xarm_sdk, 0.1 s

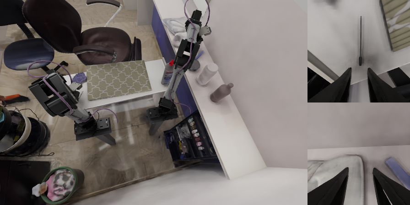R 424 -594 208, 17 -69 -70, -98 -4 -20, 48. L 194 321 36, -2 0 -100, -49 -87 1, 30. Camera -255 7 888, 35 -20 -91, -25 -96 12
right.set_servo_cartesian([423.6, -594.1, 208.4, -163.9, -43.4, -98.7])
right.set_gripper_position(453)
left.set_servo_cartesian([193.8, 321.2, 36.2, 179.6, 0.8, -29.1])
left.set_gripper_position(282)

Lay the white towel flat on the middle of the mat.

right.set_servo_cartesian([426.7, -600.7, 188.4, -164.5, -43.3, -97.2])
right.set_gripper_position(464)
left.set_servo_cartesian([192.6, 319.2, 19.2, 179.8, 0.3, -29.4])
left.set_gripper_position(290)
